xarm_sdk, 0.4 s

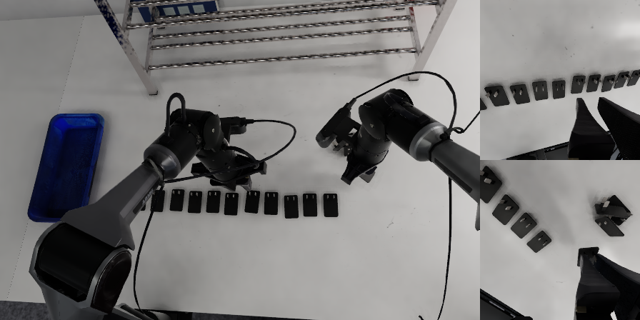R 325 -111 66, 0 2 -100, 78 -62 -1, 15. L 281 132 89, -8 -20 -98, -6 -98 20, 26. Camera 22 20 823, 39 14 -91, 4 -99 -14
right.set_servo_cartesian([325.3, -111.4, 66.3, -179.3, -0.8, 51.6])
right.set_gripper_position(125)
left.set_servo_cartesian([281.5, 132.2, 88.9, 168.3, 3.8, -4.1])
left.set_gripper_position(223)

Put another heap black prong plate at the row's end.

right.set_servo_cartesian([279.4, -94.5, 64.9, -172.9, 5.5, 7.1])
right.set_gripper_position(73)
left.set_servo_cartesian([281.6, 132.2, 88.8, 168.3, 3.8, -4.1])
left.set_gripper_position(231)
